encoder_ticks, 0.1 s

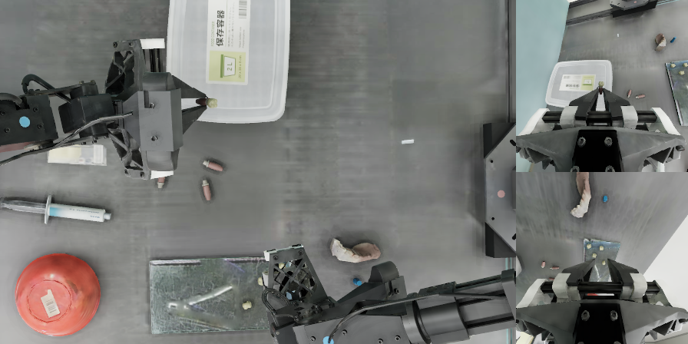R joints 19 17 14 1 58 -170, -141 -86 74, -2 2 -100, -98 -17 1, 23. L joints 14 4 39 1 -3 16, 108 26 121, 18 -74 -64, -98 -5 -21, 7. Camera 16 12 859, 1 -8 -100, 0 -100 8
2268,2238,2206,2055,2708,110,23,2207,2092,2496,2054,2012,2227,7

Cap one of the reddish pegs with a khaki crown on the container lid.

2271,2240,2221,2053,2694,114,24,2321,2163,2259,1971,2406,2384,0
